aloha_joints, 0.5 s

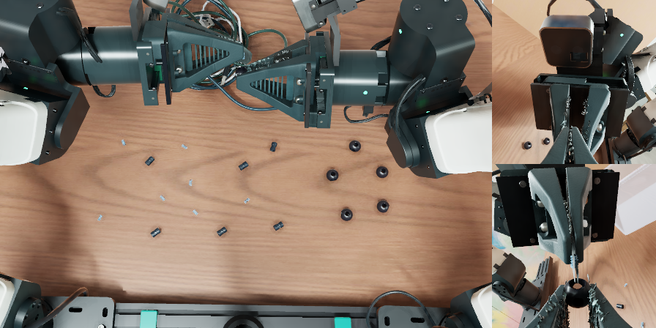R joints 21 95 27 60 -69 28, 252 1 188, 3 100 -4, 81 -5 -58, 14. L joints -16 89 29 54 70 -31, 269 18 215, 8 -100 -5, -80 -9 59, 2. Camera -8 -9 685, 32 2 -95, 3 -100 -1
[-0.272, 1.552, 0.506, 0.943, 1.224, -0.541, 0.03, 0.359, 1.664, 0.479, 1.043, -1.207, 0.485, 0.15]

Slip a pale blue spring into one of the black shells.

[-0.275, 1.561, 0.480, 0.976, 1.212, -0.539, 0.00, 0.359, 1.665, 0.479, 1.043, -1.207, 0.485, 0.07]
